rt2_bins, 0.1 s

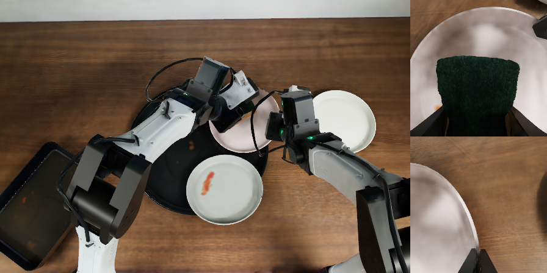R 404 -174 60, 62 1 -78, -14 -98 -13, 3. L 422 -62 78, 30 -55 -78, -86 -51 3, 45. Camera 24 27 901, 37 -1 -93, -2 -100 1

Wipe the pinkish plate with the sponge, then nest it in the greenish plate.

0 128 128 128 128 128 128 255 128 126 120 126 129 127 141
